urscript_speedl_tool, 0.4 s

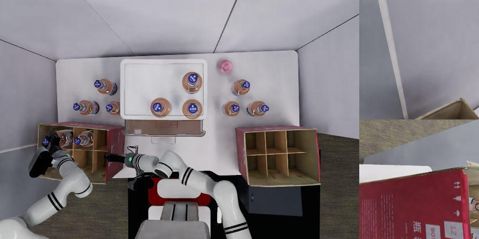R -320 1145 -179, -76 64 0, -64 -76 4, 23. L -545 1077 -113, -66 67 34, 45 0 89, 27. Camera 1400, -3 100 -2, 100 3 0

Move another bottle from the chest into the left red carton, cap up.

speedl(in_tool([0.000, 0.000, 0.000, 0.00, 0.00, 0.00]), a=5) # right
rq_move(255) # right
speedl(in_tool([-0.043, 0.000, 0.040, 0.00, 0.00, 0.00]), a=5) # left
rq_move(255) # left
